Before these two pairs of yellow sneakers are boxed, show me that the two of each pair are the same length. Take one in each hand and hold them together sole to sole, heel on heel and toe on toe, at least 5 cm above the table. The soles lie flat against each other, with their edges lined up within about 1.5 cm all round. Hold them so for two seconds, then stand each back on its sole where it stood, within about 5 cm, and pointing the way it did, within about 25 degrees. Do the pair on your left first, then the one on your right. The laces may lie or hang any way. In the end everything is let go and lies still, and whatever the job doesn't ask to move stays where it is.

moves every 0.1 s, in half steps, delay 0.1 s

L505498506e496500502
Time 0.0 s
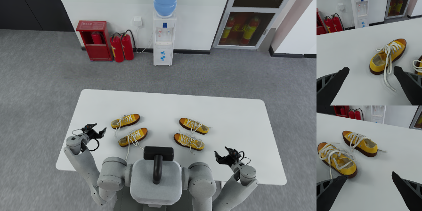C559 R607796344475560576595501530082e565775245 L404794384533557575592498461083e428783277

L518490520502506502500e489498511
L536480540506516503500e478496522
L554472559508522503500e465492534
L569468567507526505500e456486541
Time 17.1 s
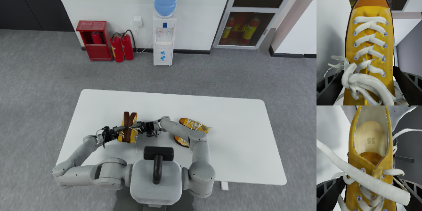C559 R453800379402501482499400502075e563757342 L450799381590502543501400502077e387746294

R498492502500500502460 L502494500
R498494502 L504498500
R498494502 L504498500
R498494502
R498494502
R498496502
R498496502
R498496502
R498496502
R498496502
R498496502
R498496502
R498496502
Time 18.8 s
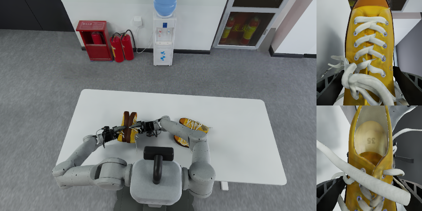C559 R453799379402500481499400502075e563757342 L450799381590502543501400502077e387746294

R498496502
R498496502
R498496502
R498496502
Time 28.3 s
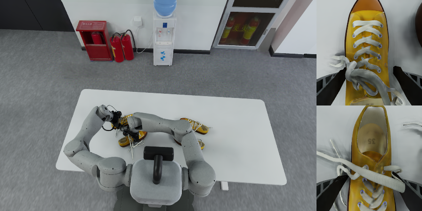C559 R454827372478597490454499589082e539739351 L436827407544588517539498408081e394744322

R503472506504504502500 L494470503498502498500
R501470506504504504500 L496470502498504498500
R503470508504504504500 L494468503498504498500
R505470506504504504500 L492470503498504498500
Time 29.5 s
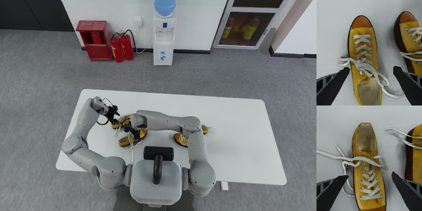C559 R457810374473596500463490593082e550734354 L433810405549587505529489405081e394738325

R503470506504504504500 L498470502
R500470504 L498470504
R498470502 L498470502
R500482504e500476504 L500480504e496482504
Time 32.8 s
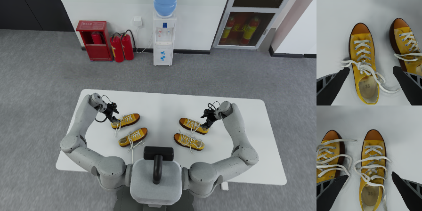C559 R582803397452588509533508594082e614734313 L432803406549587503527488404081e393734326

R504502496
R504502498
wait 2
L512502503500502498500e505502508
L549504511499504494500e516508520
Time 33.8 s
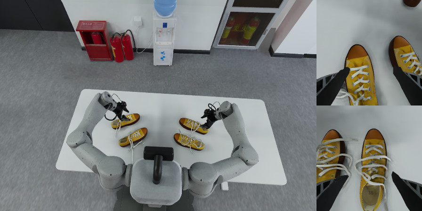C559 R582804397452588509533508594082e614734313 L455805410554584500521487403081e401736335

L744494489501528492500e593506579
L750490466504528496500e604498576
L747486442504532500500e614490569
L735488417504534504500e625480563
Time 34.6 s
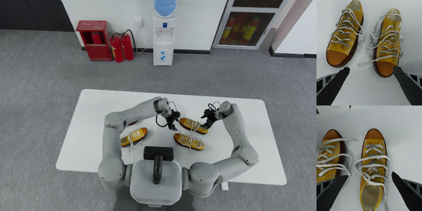C559 R582804397452588509533508594082e614734313 L544804387548586485482492402081e444732359

L591512404516526516500e599468504
L566512421516522514500e580472498
L544510441511516511500e560478496
L523506467507510507500e536488496
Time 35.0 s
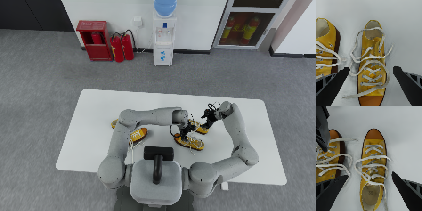C559 R582804397452588509533508594082e614734313 L561807369536592487468499405081e462726360

L509502487e514496499
hold
hold
hold
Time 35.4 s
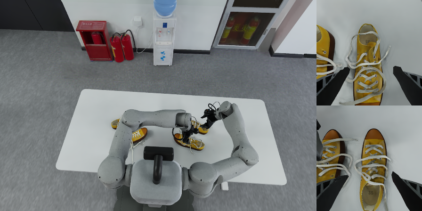C559 R582804397452588509533508594082e614735313 L563807366534593487465500406081e466725360

hold
R500510500 L502510500
R500522500 L504520500
R498528502 L506524497
R498528502500504498500 L508524497
R496528502 L508526497
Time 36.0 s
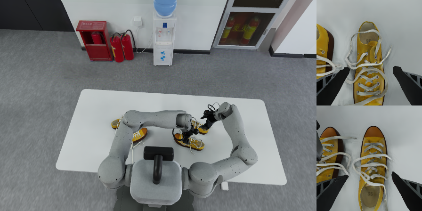C559 R582807397453588510534508594082e614736313 L564810367533593488465500406081e467727359

R494528501502504500500 L506526495
R494528501 L506526495e512502497
R496526498502502498500 L506524495e512502497
R494526503504504498500 L504522500
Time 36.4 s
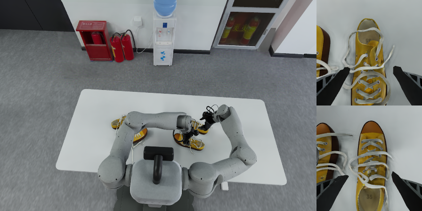C559 R582813398454588512536506593082e613738313 L565816366534593488465500406081e469729358

R492528501 L506524497
R494528499500502500500 L506526495
R494526503502504500500 L506524495
R496518500e500496500 L504516496
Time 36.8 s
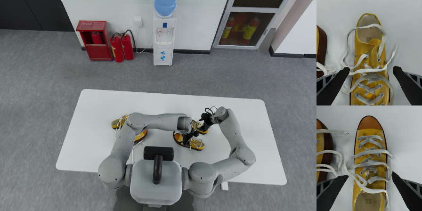C559 R581818398455588515539504592082e613739312 L565820366533593488465500406081e471730357

R494516499e500496502 L504514496
R498514502502500498500 L506516495
R498514504 L506518495
R496516500502502498500 L504516496
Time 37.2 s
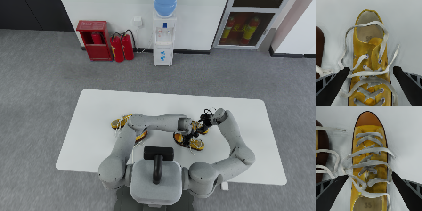C559 R580822399455588516540503592082e613739312 L566823366533593488465500406081e472732357

R496516500 L504514498
R496516496 L504514498
R498514500 L504512496
R498512500 L504512496
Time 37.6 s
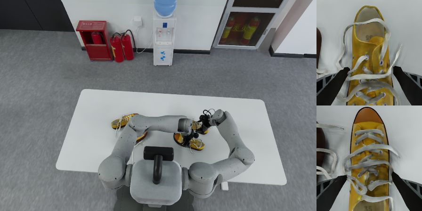C559 R580825399456588517540502591082e612740312 L566825366533593488465500406081e473734356

R498510500502502500500 L504512496
R498512500 L502510496
R498510498 L502510498
R498508500 L504508498
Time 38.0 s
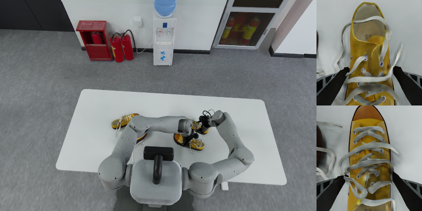C559 R580827399456588518541501591082e612741312 L567827366533593488465500406081e474735356

R496508500 L504508496
R498506500 L504506496
R498508500 L502508498
R498510500502500498500 L502508498
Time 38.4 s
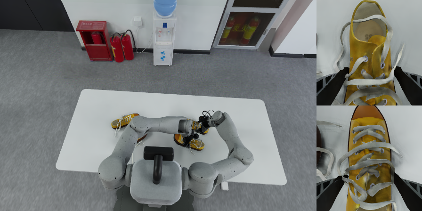C559 R579828399456588518541501591082e612742313 L567828365533593488465500406081e475735355

R498510500 L502508498
R498508498 L502508498
R498508500 L502510496
R498510500 L502510496
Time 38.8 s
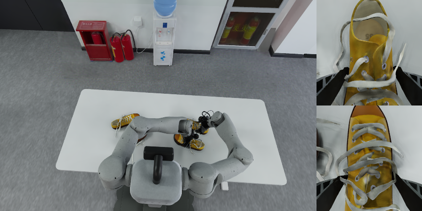C559 R579829399457588519541500591082e611742313 L567829366534593488465501406081e475736355

R498510500 L502510496
R500508500 L500508496
R500504500 L500506496
L500504496
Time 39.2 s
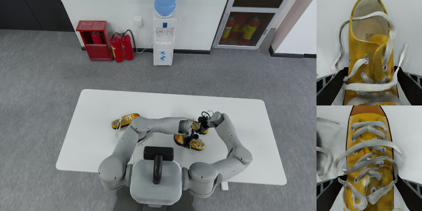C559 R579830399457588519541500591082e611743313 L568830365534593488465501406081e476737354

L500504496
L500504496
L500504496
L500504498
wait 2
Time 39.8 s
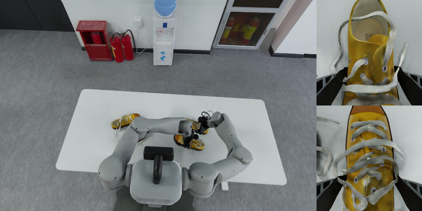C559 R579831399457588519541500591082e611743313 L568831365534593488465501406082e476737354

hold
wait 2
R500500500502502500460 L498500498500498500460
R500500500502502500460 L498500500500498500460
R502500500500500500460 L498500502500498500460
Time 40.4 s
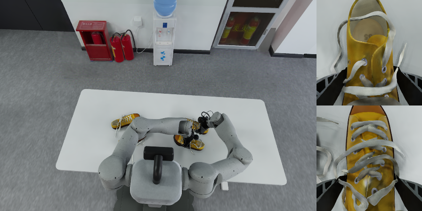C559 R578831399457588520541500591078e611743313 L568831365534593488465501406076e476737354

R502500500500500500460 L498500502500498500460
R502500500500500500460 L498500502500498500460
R500488500498502502490 L498488502500500498490
R500478498 L498478502502502496490
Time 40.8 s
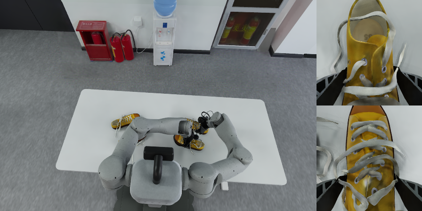C559 R579831399457588519542500591078e611743313 L568831365534593488465500406076e475737355

R500468500493508513490 L502468504509508487490
R494460503490512523490 L509462505514514478490
R500462504490516523490 L505462506516516476490
R496464502488516523490 L505462506516516476490
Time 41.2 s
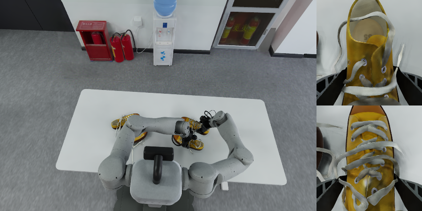C559 R578825397448584516548513587078e612742312 L567826365543590491458511410076e467735357

R498466498488516523490 L505462506515516474490
R498468498488516523490 L503464508517516474490
R497468494487516526490 L501466506517518474490
R499468492487516526490 L500466504517518474490
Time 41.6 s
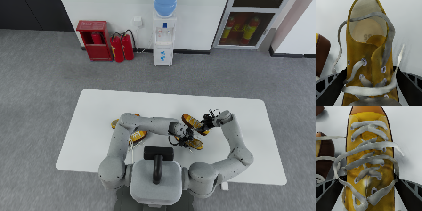C559 R578820396438577515554528579078e612742312 L566821365556583494452527416076e458734359

R497470490487516526490 L499468506517518472490
R499470490485518528490 L499468506517518472490
R499472488485518528490 L497470508517516474490
R499472488487518528490 L498468504517518472490
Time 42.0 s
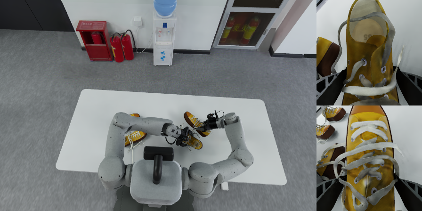C559 R578815393426566515556547568078e612743311 L565816366570571496449546428076e449734359

R496472484485518528490 L496470504517518472490
R498474484485518528490 L494472505517518472490
R496474484485518528490 L496472504517518472490
R496476482485518528490 L496474504517518472490
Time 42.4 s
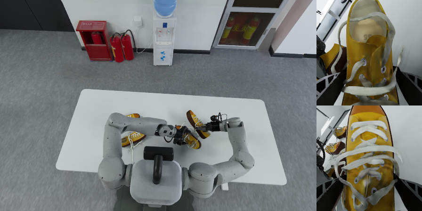C559 R577810390417552519553566554078e613744308 L564811367582557493450564442076e442734358

R496476480485516528490 L497474506517518472490
R494476479485516528490 L495474509515518472490
R492476481487518528490 L495474509515518472490
R494478479487518528490 L495476509517516472490
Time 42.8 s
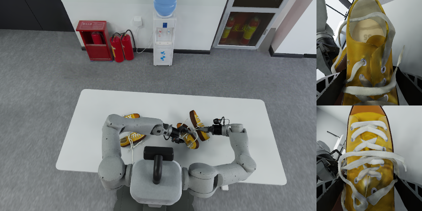C559 R576806386411538525545581538078e614744303 L562807368590541487457580457076e439737357

R492480477485516528490e511490475 L497478506517516472490
R492480479485516528490e510488477 L495478507515518472490
R490484477485516526490 L497476506515518472490
R490484477487516526490 L501476506515516474490
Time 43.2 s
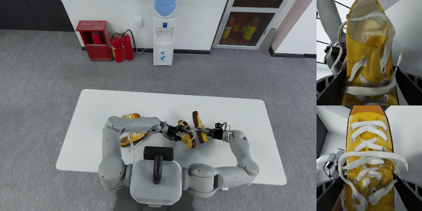C559 R575803381409523534532592523078e616743297 L560804369594526479469591473076e440741356

R492488485492508517490 L506480503508510483490
R493488489493508515490 L506480503506510483490
R491482491492512519490 L506474501510512479490
R491488487492510517490 L507478505510510483490
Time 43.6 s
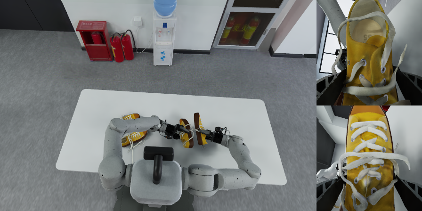C559 R574802378410514540521597513078e617742293 L559802370595515472479596483076e443744355

R491486489493508515490 L510480501508510483490
R491486491493508515490 L512480503506510483490
R491488491493508515490 L512482501507510485490
R491490493495506513490 L514482503507508487490
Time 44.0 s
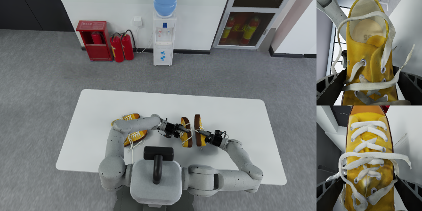C559 R572800375412507546510599504078e618741289 L559801371594507465489599492076e449748354

R491490495497506510490 L514482501505506487490
R490488497497506510490 L514484499503506488490e536498500
R489490495497504508490 L512488497503506490490e538496502
R492490497497504508490 L512490499505506493490
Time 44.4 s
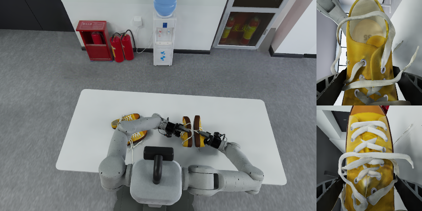C559 R570800374413504549505600501078e619740288 L561800371593502463495600495076e454749353

R494490499499504508490 L510486501505506493490
R494492499499504508490 L510486499503506492490
R496490500499504506490 L510488497501504492490
R494492501 L510490497
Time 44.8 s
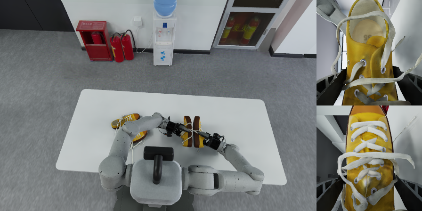C559 R569800373414502551501600498078e619740287 L561799371591500459499600499076e459750353

R492490501 L510490499
R492490501 L510488499
R492490503 L510488497
R492492503 L510488497e511488505
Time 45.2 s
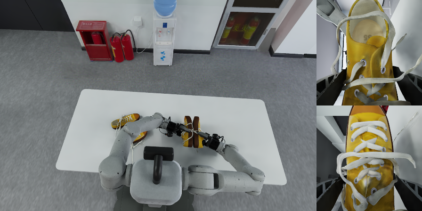C559 R568800372414502552501600498078e619739287 L562800371591500459500600499076e461750352

R492492503 L510488497e513486505
R492492503 L510488499
R494490503 L508484501
R498490502 L506484501
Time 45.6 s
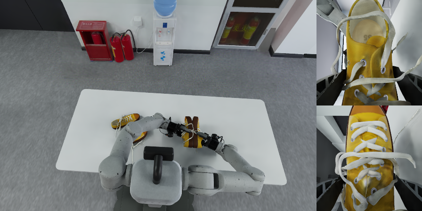C559 R566800372414502552501600498078e619739287 L563800371591500459499600499076e463749352

R498492504 L506486501
R498492504 L506486501
R498492504 L506486499
R498492504 L504488498
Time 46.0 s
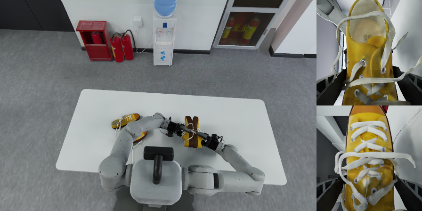C559 R566800372414501552500600498078e619739287 L563800371591500459500600499076e463749353

R498492502 L504490498
R498496502 L504492498
R498496502 L504494500
L502496498
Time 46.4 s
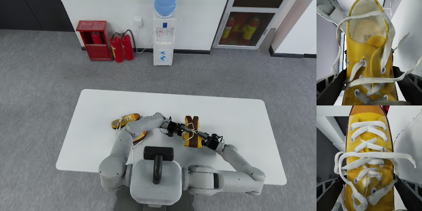C559 R567799373415501552500600498078e619739286 L563799371591499459500600499076e463749353

hold
hold
hold
hold
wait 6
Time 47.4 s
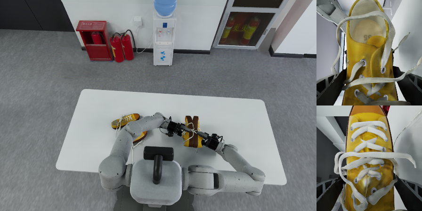C559 R567799373415501552500600498078e619739286 L563798371591499459501600498076e463749353

hold
hold
hold
hold
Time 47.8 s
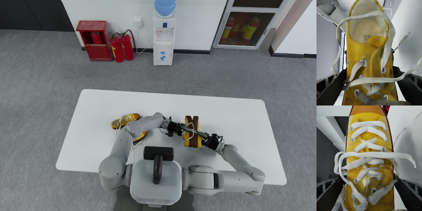C559 R567799373415500552500600498078e619739286 L563798371591499459501600498076e463749353

hold
hold
hold
hold
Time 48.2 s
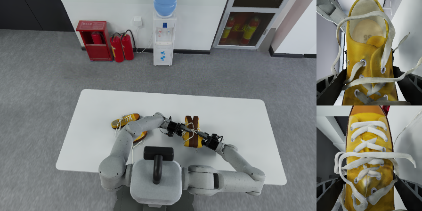C559 R567799373415500552500600498078e619739287 L563798371591499459501600498076e463749353

hold
hold
hold
hold
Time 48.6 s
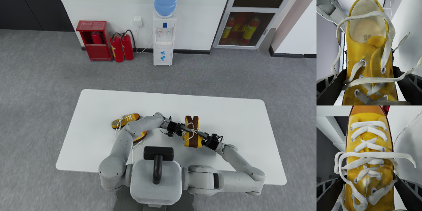C559 R567799373415500552500600498078e619739287 L563798371591499459501600498076e463749353

hold
hold
hold
hold
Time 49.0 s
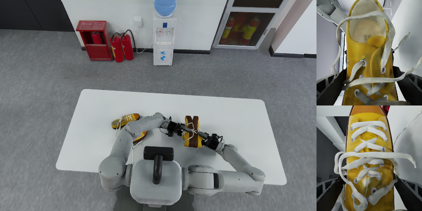C559 R567799373415500552500600498078e619739287 L563798371591499459501600498076e463749353

hold
hold
hold
hold
